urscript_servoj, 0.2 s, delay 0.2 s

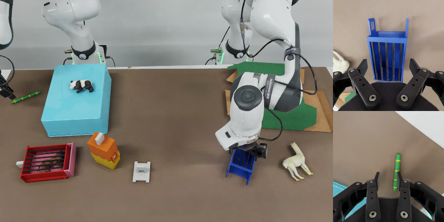R joints 20 -14 -58 -142 -8 128 29, 355 -645 76, -3 14 -99, -85 -52 -5, 39. L joints -14 31 -7 -89 18 115 1, 666 278 76, 0 23 -97, -44 -88 -21, 87. Camera 1052 -30 889, -59 4 -81, 4 100 2
servoj([0.3560, -0.2392, -1.0094, -2.4822, -0.1330, 2.2274, 0.5105]) # right
rq_move(142) # right
servoj([-0.2402, 0.5326, -0.1266, -1.5585, 0.3179, 2.0131, 0.0150]) # left
rq_move(1) # left

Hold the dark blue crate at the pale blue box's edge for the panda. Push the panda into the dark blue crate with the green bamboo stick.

servoj([0.3998, -0.0449, -1.1069, -2.3834, 0.0409, 2.1820, 0.3546]) # right
rq_move(143) # right
rq_move(0) # left
